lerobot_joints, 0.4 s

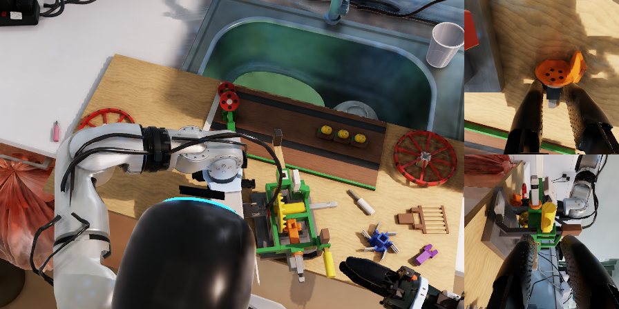R joints 14 -73 7 10 -92 -62 -83, 151 -191 104, 30 96 0, -2 1 100, 27. L joints -93 36 -96 2 -2 -5 -69, 264 23 32, 0 -1 -100, -27 96 -1, 21. Camera -90 -50 860, 47 8 -88, 16 -99 0
{"right_j1.pos": 14.5, "right_j2.pos": -72.8, "right_j3.pos": 7.4, "right_j4.pos": 9.8, "right_j5.pos": -91.6, "right_j6.pos": -62.3, "right_j7.pos": -83.2, "right_grip.pos": 35, "left_j1.pos": -93.4, "left_j2.pos": 36.3, "left_j3.pos": -96.3, "left_j4.pos": 2.4, "left_j5.pos": -1.8, "left_j6.pos": -5.0, "left_j7.pos": -69.1, "left_grip.pos": 26}

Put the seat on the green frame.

{"right_j1.pos": 14.5, "right_j2.pos": -72.8, "right_j3.pos": 7.4, "right_j4.pos": 9.8, "right_j5.pos": -91.6, "right_j6.pos": -62.3, "right_j7.pos": -83.2, "right_grip.pos": 35, "left_j1.pos": -94.7, "left_j2.pos": 37.3, "left_j3.pos": -95.3, "left_j4.pos": 1.5, "left_j5.pos": -3.2, "left_j6.pos": -5.3, "left_j7.pos": -70.7, "left_grip.pos": 0}
